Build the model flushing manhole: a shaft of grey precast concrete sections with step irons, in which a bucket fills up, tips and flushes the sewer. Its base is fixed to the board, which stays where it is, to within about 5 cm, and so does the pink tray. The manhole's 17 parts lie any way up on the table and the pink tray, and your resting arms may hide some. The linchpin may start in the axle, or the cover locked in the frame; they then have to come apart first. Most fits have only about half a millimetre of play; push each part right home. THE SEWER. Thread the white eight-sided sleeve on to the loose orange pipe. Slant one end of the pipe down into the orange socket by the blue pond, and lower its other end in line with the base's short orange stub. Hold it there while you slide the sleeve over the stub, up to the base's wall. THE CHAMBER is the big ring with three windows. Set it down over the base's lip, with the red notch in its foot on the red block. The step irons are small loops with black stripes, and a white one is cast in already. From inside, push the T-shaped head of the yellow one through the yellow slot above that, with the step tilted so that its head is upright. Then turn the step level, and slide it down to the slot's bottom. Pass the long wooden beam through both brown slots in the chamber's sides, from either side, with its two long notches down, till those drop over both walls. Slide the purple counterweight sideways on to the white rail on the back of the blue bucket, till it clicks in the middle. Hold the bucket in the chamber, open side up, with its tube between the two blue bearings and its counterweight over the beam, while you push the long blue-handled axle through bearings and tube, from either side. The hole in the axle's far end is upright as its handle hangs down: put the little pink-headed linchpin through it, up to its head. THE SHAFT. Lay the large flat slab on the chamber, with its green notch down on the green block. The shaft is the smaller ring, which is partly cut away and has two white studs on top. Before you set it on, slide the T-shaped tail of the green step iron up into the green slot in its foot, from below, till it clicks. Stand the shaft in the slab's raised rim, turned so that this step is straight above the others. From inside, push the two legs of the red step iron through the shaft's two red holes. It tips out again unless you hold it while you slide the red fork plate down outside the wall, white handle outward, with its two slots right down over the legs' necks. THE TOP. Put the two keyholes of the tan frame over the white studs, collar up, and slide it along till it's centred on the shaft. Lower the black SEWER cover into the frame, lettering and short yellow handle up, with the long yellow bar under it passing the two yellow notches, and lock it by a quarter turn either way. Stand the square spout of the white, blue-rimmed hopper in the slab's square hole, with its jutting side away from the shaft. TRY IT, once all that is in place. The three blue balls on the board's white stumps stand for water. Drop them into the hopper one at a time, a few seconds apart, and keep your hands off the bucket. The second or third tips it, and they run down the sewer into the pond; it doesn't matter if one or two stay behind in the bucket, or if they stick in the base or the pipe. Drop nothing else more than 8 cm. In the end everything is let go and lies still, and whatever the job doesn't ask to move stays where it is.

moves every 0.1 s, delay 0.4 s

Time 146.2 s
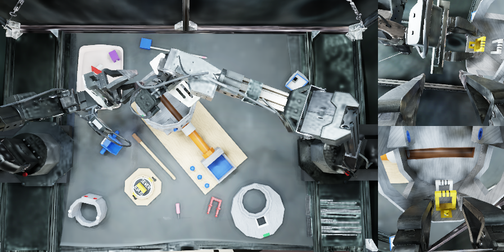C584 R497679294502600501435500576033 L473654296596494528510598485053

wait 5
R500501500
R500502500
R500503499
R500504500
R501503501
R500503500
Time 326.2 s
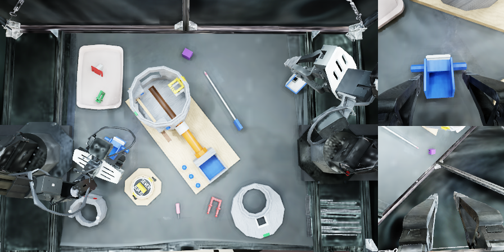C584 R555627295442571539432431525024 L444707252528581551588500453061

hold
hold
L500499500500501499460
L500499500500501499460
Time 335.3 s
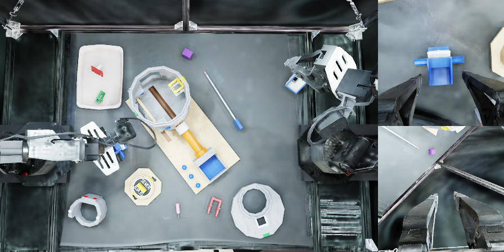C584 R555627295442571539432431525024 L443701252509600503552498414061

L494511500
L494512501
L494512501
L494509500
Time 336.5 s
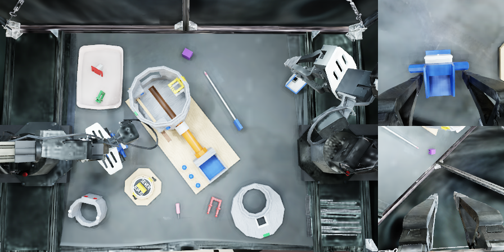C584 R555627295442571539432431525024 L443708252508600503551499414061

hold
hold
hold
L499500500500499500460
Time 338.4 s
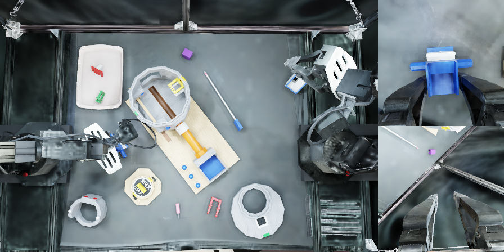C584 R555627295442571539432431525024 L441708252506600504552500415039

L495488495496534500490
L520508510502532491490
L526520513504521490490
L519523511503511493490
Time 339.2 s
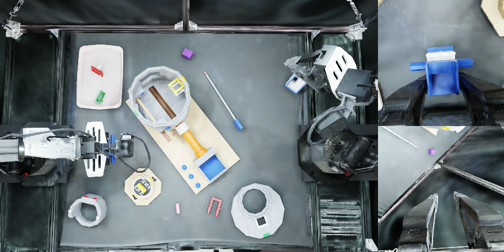C584 R555627295442571539432431525024 L440704252508600500502499400039

hold
hold
L501503500
L501506500
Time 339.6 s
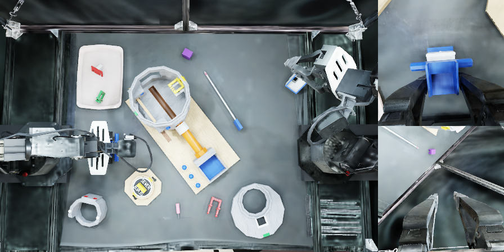C584 R555627295442571539432431525024 L441705252509600500501500400039

L501505500
L501505500500500501490
L501506500
L501504500
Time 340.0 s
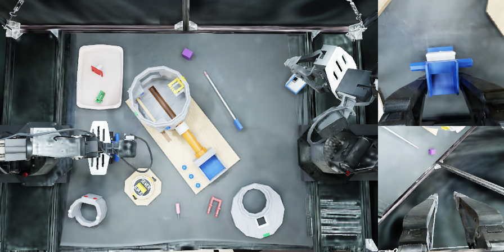C584 R555627295442571539432431525024 L441706252509600500501500400039

L502502500
hold
hold
hold
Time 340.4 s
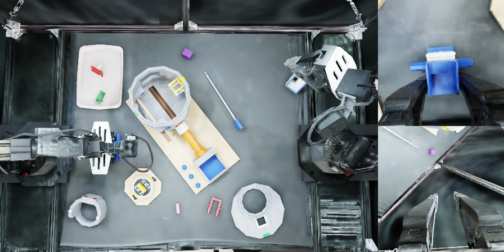C584 R555627295442571539432431525024 L441708252508600500501500400039

hold
L500499500499501500516
L500499500499501500516
L500499500500500500514
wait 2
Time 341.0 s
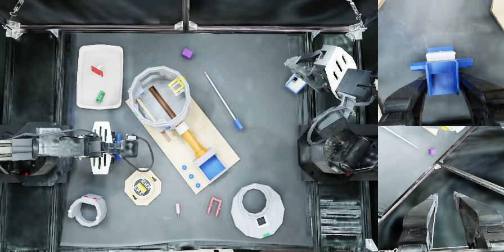C584 R555627295442571539432431525024 L441708253508600500500500400046

hold
hold
hold
hold
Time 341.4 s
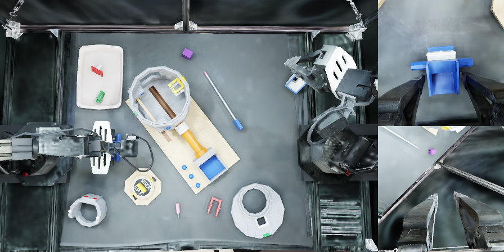C584 R555627295442571539432431525024 L441708253508600500500500400054

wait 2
L501494500
L500488501
L501478501500500500508
L501470501500499500508
L502476500
L504485500500498499500
L504494500
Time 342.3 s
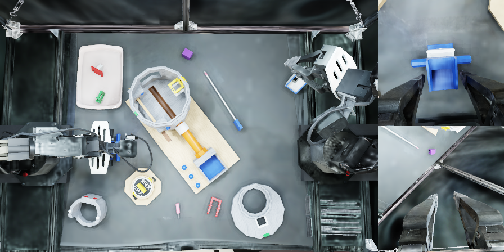C584 R555627295442571539432431525024 L440705253507600500500500400057

L503497500
L503498500
L503499500
L503499500
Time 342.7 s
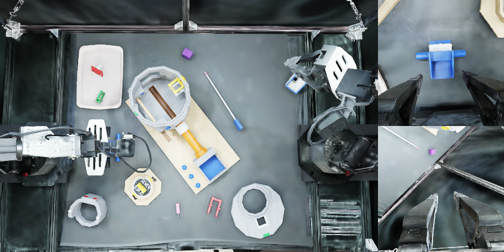C584 R555627295442571539432431525024 L441698253508600500502500400061

L502499500
hold
hold
hold
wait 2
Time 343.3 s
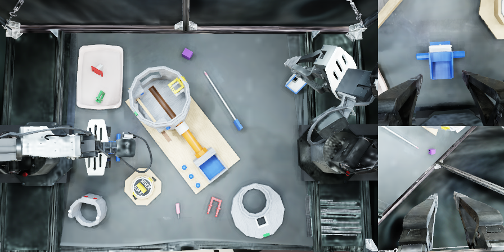C584 R555627295442571539432431525024 L441698253508600500502500400061

L501506500
L501512500
L500517500
L497518500
L495517499
L494515499
L494510500
L494509500
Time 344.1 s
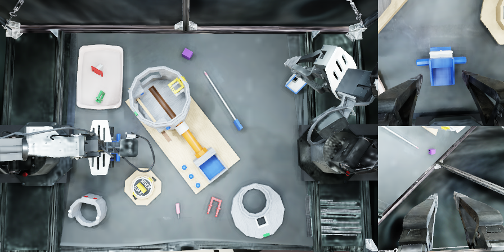C584 R555627295442571539432431525024 L443702253510600500502500400061

L494511500
L494512500
L495512500
L494509500
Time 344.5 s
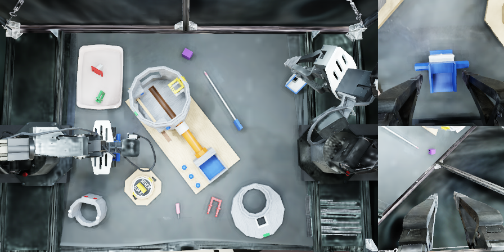C584 R555627295442571539432431525024 L444705253510600500502500400061

L493508500
L493505500
L493504500
L493503500
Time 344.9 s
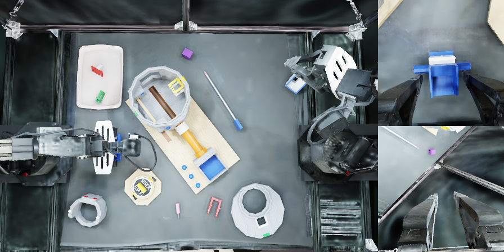C584 R555627295442571539432431525024 L444707253510600500502500400061

L493503500
L495502500
L497501499
hold
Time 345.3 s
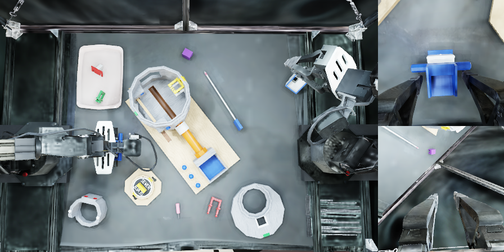C584 R555627295442571539432431525024 L444708253509600500502500400061

hold
hold
hold
L500500500499499500460
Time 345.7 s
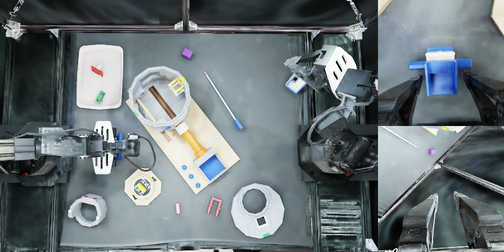C584 R555627295442571539432431525024 L442708253508600500502500400061

L500500500499499500460
L500500500500500500460
L500500500500500500461
L500500501500500500461
L500500501500500500461
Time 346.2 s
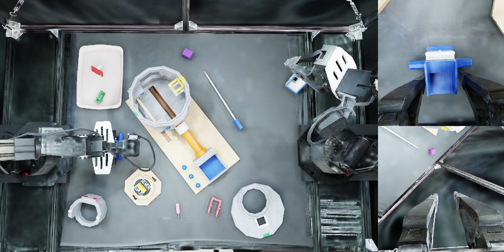C584 R555627295442571539432431525024 L442708252508600500503499400039

hold
hold
hold
hold
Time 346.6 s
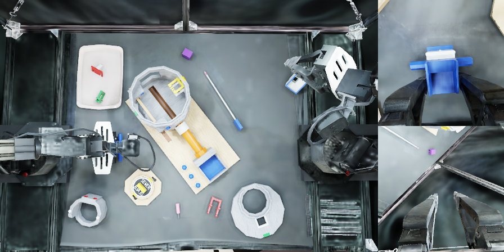C584 R555627295442571539432431525024 L442708252508600500502499400039

hold
L500497500
L501494500
L500483501500509500490
L500473502500517499490
L501479503499529499490
L501489504499537498490
L503503503499530498490
L503511501499521498490
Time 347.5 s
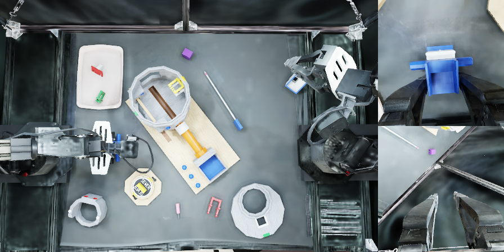C584 R555627295442571539432431525024 L440704253506600499491500400039

L501511500500511499490
L500506500500503500490
L500502500
hold
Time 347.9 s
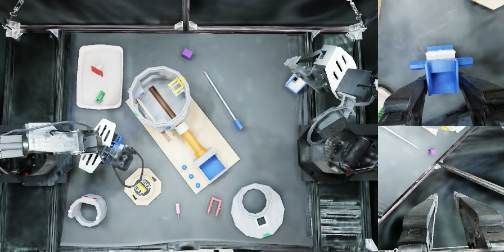C584 R555627295442571539432431525024 L441704254507600496453500412039

hold
hold
hold
hold
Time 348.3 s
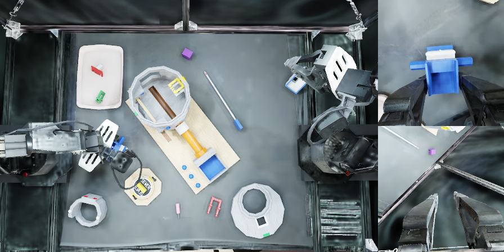C584 R555627295442571539432431525024 L441705254507600495450500413039

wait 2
L501503499
L501506499
L500506499
L499506498
L500507498
L499506498
L500503499
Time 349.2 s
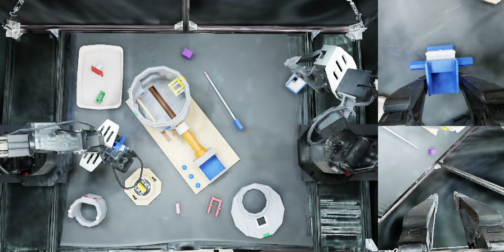C584 R555627295442571539432431525024 L441706254507600496450500413039

L499501499
L499500498
hold
hold
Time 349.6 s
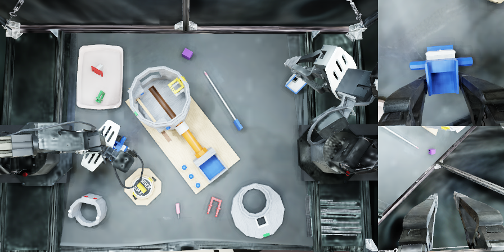C584 R555627295442571539432431525024 L441708254507600496450500413039

hold
hold
L500500499500501500516
L500500499500501500516
L500500500500501500514
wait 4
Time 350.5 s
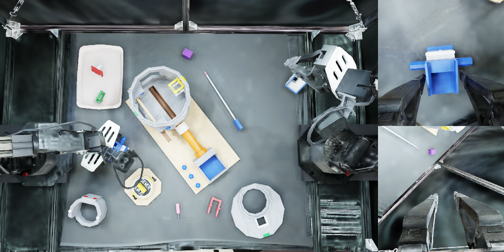C584 R555627295442571539432431525024 L441708254507600495450500413054

hold
hold
hold
hold
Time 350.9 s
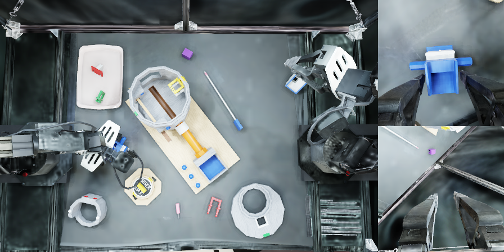C584 R555627295442571539432431525024 L441708254507600495450500413054

R495506507495505498500 L500494500
R490512514490509496500 L500488501
R484525526483517492500 L501477501500499500508
R480534534478522489500 L504469502500498499508
R481544539476528487500 L507474501500497499500
R483548541476531486500 L508483500500495499500
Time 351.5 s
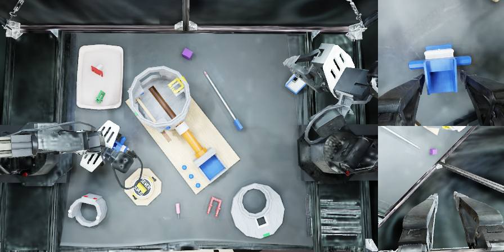C584 R554630297446575538432435533024 L440707253506600495449499414054

R486554539477532485508 L508492500501496499500
R490557539479532484508 L507495501
R494560536481533483505 L507496500
R497561534483534482500 L506496500
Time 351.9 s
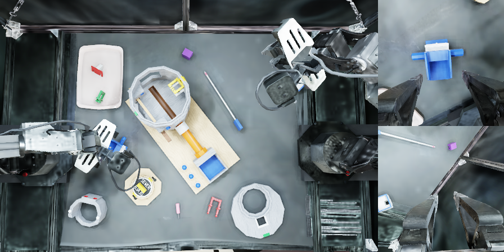C584 R547646308470592526440461570024 L440700253505600495451498413061

R487555532488533485500 L506496500
R476546531492533488500 L506496501
R456529527497531496500 L505497501
R441515523502528503500 L502499500
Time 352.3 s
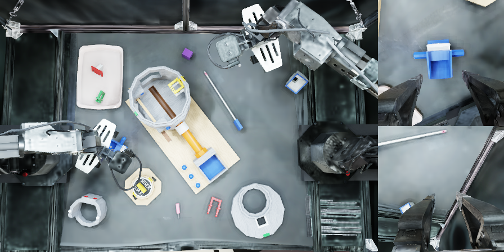C584 R544669320500600507472493596032 L440699253505600496452499412061

R435508516504526507500
R434507510504524508500
R443507505504521507500
R453508502503518507500
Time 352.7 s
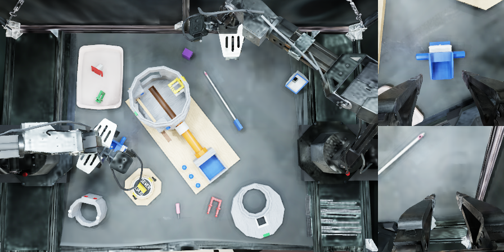C584 R531686330512599498514501599032 L442698253506600496453499412061

R466506501503513506500
R476505501503509505500
R485499502503506504500
R489495502502503504500
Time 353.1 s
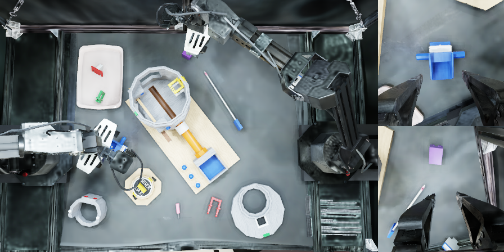C584 R511694332506600498541499591032 L442698253507600496453499412061

R493489502502501504500
R495485502502500504500
R496484502503500503500
R497484502502500502500
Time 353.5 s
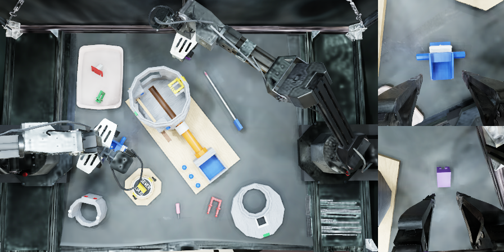C584 R506701331505600498550499587032 L442698253507600496453500412061

R497484501502500502500
R497483501502500503500
R497485501502500503500
R498485501502500502500
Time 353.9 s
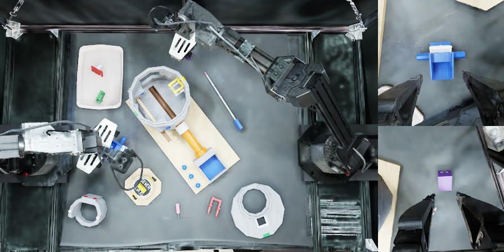C584 R505702331504600498550500587032 L442698253507600496453500412061

R500488501
R499492500
R499495501
R499496501
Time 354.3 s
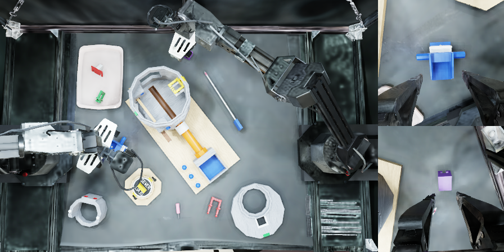C584 R504700332502600499550500587032 L442698253507600496453500412061

R499497501
hold
hold
hold
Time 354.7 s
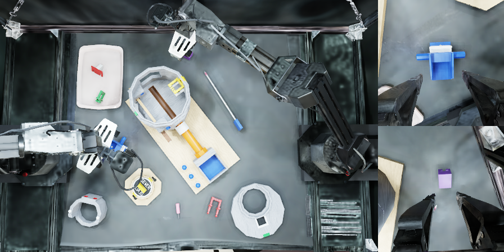C584 R504698332502600499550499587032 L442698253507600496453500412061

hold
R500506501 L500506500
R501513500 L500512499
R502518500500500500500 L500517499
R503520499 L497518498
R503516499 L497516499
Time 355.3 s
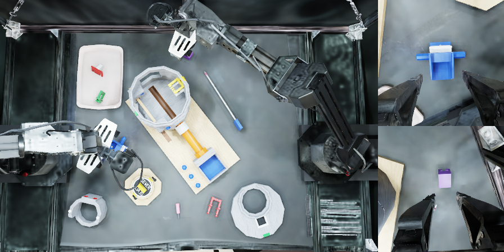C584 R504698332501600500550499587032 L442698253507600496453500412061

R504514499 L496514499
R504510499 L496510498
R504510499 L496509498
R504511499 L495511499
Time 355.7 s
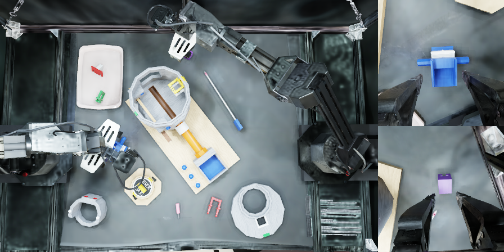C584 R504702332500600501550499587032 L443703253508600496453501412061

R504512499 L495512499
R504514499 L496511499
R504512499 L496508499
R505511498 L495506499
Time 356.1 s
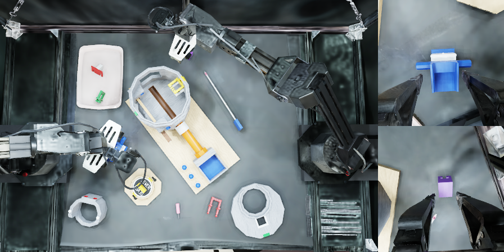C584 R504704332500600501550499587032 L444705253508600496453501412061

R505510498 L495505499
R505509498 L495504499
R504509499 L495504499
R505509498 L495504499
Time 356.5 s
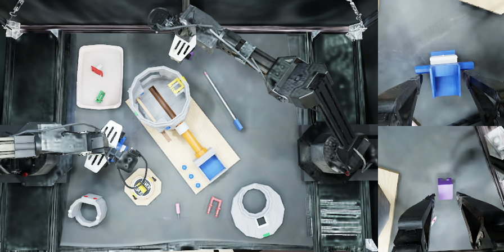C584 R503705332499600502550499587032 L444707253508600496453501412061

R503509498 L496503499
R503507499 L497501499
R502505499
R501505500
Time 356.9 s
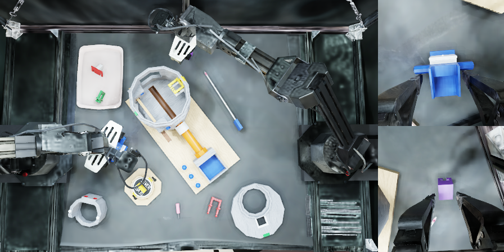C584 R504706332500600501550499587032 L443708253507600496453500411061

R501504500
R501504500
hold
hold
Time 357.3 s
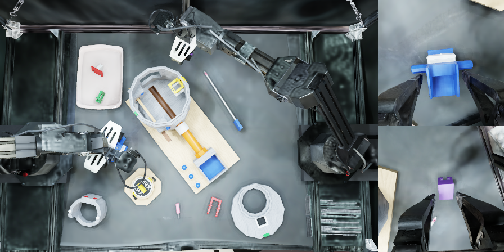C584 R504707332500600501550499587032 L443708253507600496454500411061

hold
R500500501500500501468 L501500500500501500460
R500500500500500501468 L500500500500501500460
R501500500500500500477 L500500500500500500460
R501500501500500500477 L500500500500500500461
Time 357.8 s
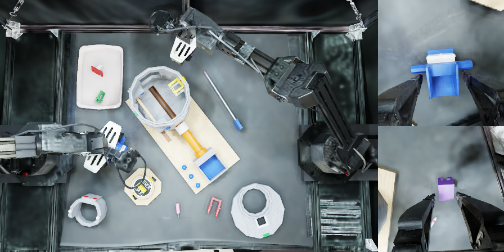C584 R504708332501600500550499587032 L442708253507600496453500411061

R501500500500500500477 L500500500500500500461
L500500500500500500461
hold
hold
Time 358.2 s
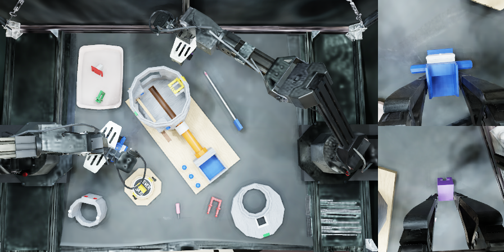C584 R504708332501600501550499587023 L442708253507600496453500412039

hold
hold
hold
hold
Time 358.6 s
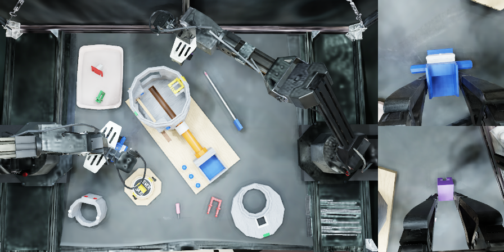C584 R504708332500600501550499587023 L442708253507600496453500412039

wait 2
R500497500
R499493498500499501490
R499486496499499501490
R500479494498498501490
R502470490495497501490
R502461488493497503490
R511452489492495504490
R520447490492493505490
